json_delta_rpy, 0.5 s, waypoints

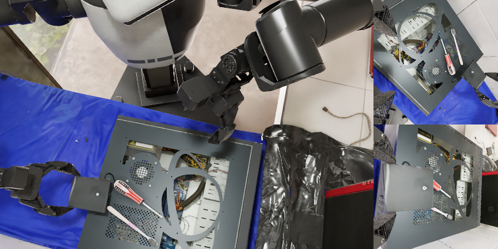R 424 -277 279, 21 69 -70, 96 -29 0, 84. L 344 67 438, 18 -41 -89, -91 -41 0, 92. Camera 579 4 1202, -31 5 -95, 18 98 0

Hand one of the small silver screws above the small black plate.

{"right": {"position": {"x": -32.7, "y": -120.2, "z": -24.2}, "rotation": {"roll": -1.1, "pitch": 0.3, "yaw": -18.2}, "grip": 0.47}, "left": {"position": {"x": 0.0, "y": -0.2, "z": 0.0}}}
